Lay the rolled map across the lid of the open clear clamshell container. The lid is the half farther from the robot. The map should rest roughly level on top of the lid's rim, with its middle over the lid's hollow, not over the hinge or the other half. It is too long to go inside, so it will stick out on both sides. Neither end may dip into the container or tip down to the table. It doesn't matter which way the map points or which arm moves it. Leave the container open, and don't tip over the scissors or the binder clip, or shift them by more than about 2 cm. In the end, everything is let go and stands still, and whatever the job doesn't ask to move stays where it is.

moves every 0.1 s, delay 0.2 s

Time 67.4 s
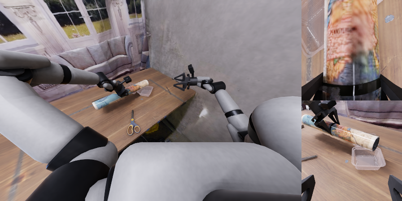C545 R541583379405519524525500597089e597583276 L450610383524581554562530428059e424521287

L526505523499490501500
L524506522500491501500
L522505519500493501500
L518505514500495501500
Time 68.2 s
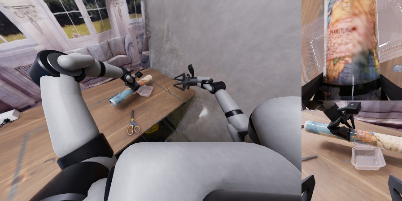C545 R541583379405519524525500597089e597583276 L467610399510581558577531444059e441527301

L509502506
L507501506
L505502506500499500500
L505503505
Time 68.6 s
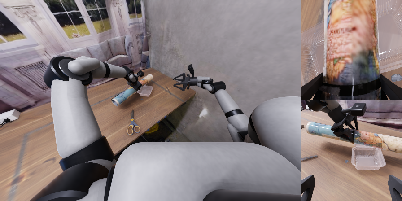C545 R541583379405519524525500597089e597583276 L469611401509581558577531445059e443531303

L504503504
R500503500e501505501 L502504503
R501502501 L502502501
hold
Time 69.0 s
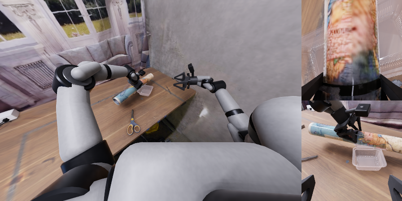C545 R540582379405519524524500597089e597582277 L471610403508581558578531446059e443536303

hold
hold
L501499502
hold
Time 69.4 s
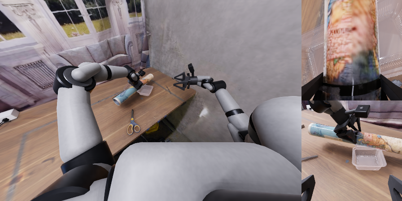C545 R540582379405519524524500597089e597582277 L471610403508581558578531446059e443537303

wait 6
B504503500
B508506500
B511509500
B513511500
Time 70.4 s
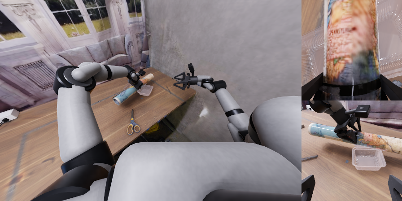C545 R541582379405519524524500597089e597582277 L471610403508581558578531445059e443537303

B514511500
B514511500
B514512500
B514512500
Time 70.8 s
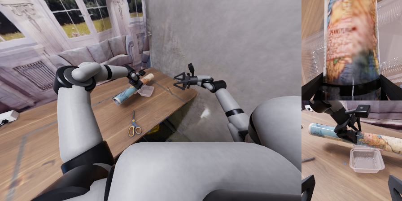C545 R541582379405519524524500597089e597582277 L471610403508581558578531445059e443537303

B514511500
B513511500
B513511500
B513511500
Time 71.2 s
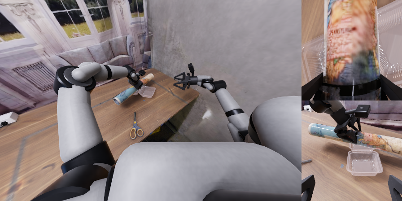C545 R541582379405519524524500597089e597582277 L471610403508581558578531445059e443537303

B514511500
B514512500
B514512500
B514512500
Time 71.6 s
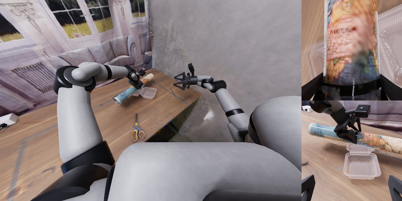C545 R541582379405519524524500597089e597582277 L471610403508581558578531445059e443537303

B514511500
B513511500
B513511500
B513511500
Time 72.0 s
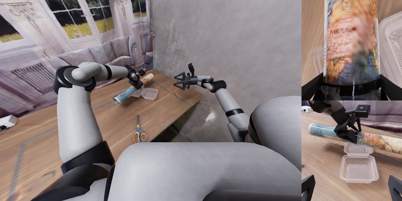C545 R541582379405519524524500597089e597582277 L471610403508581558578531445059e443537303

B514511500
B510508500
B507505500
hold
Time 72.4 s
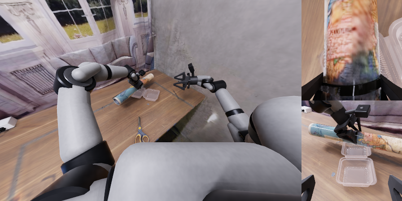C545 R541582379405519524524500597089e597582277 L471610403508581558578531445059e443537303

hold
hold
hold
L501507501500499500500
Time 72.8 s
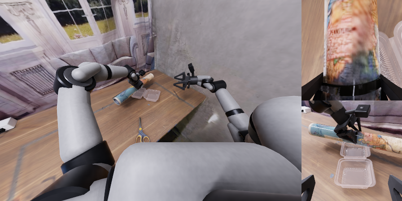C545 R541582379405519524524500597089e597583277 L471610403508581558578531445059e443537303

L501512502
R501502500 L502512501
R501504500 L501513500
L501511500
R501498500 L501510500
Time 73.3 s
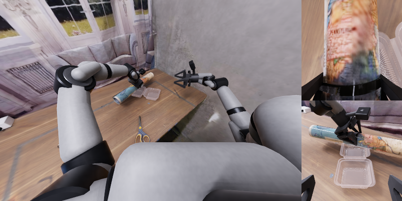C545 R541578379405519524524500597089e598581278 L472608404508581558578531446059e443536303

R500497500e502501502 L501509500e500505500
R500497500 L501510500
R500498500 L501508500
L501506500
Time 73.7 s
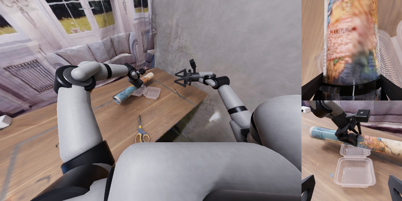C545 R541575379405519524524500597089e598580278 L472608404508581558578531446059e443536303

L501505499
L501505499
L501504499
L501504499
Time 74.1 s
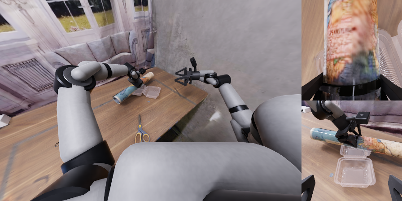C545 R541573379405519524524500597089e599579278 L472607404508581558578531446059e443536303

L502504499
L502504499
L501504499
L500503499
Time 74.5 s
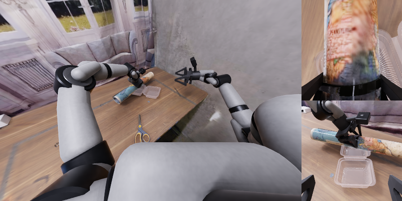C545 R541573379405519524524500597089e599579278 L472607405508581559578531446059e443536303

L500503500
L500503500
L500503500
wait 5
L500501500500500500532
L500502500500499500532
L500502500500499500520
hold
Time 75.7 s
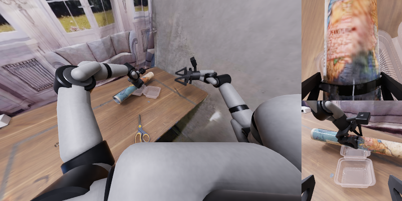C545 R541573379405519524524500597089e599579278 L472607405508580559579531447079e443536303

hold
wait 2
L499492493
L498482486
L496467480
